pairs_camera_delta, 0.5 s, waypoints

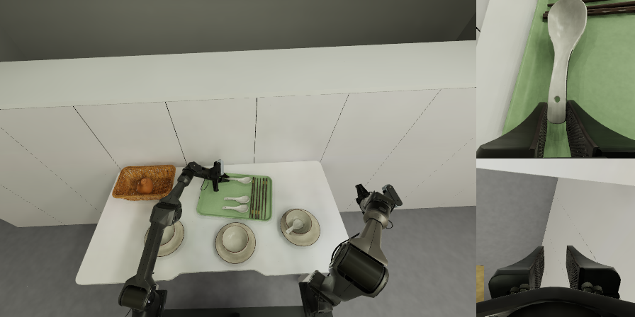R 503 191 838, 33 26 91, -27 -90 35, 24. L -60 112 1157, 75 27 60, 3 90 -43, 15. Camera 987, -3 -65 -76

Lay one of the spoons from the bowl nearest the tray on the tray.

R: position x=-71 y=+8 z=-8 rotation rx=-4.2 ry=-10.1 rz=-0.7 grip=+12 | L: position x=+0 y=+6 z=+7 rotation rx=-1.0 ry=+1.4 rz=+0.2 grip=-15
